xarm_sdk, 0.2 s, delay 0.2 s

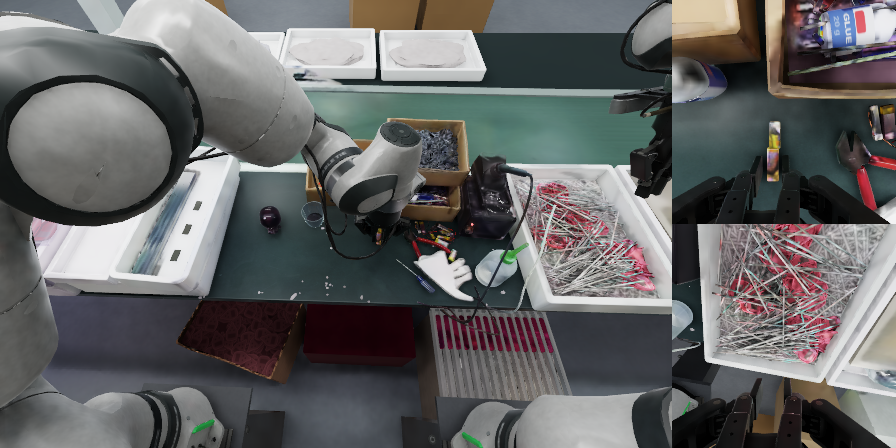R 434 -593 236, -42 -11 -90, 26 -97 0, 25. L 437 -95 13, 0 0 -100, -5 -100 0, 25. Camera 53 -13 702, 52 4 -85, 4 -100 -2
right.set_servo_cartesian([434.2, -593.1, 236.4, 179.9, 25.7, 14.8])
right.set_gripper_position(242)
left.set_servo_cartesian([437.1, -95.2, 12.7, 179.9, 0.0, -3.0])
left.set_gripper_position(234)

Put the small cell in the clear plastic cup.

right.set_servo_cartesian([434.3, -592.1, 236.7, 179.9, 25.7, 14.8])
right.set_gripper_position(246)
left.set_servo_cartesian([437.2, -95.6, 10.7, 179.9, 0.4, -3.0])
left.set_gripper_position(0)
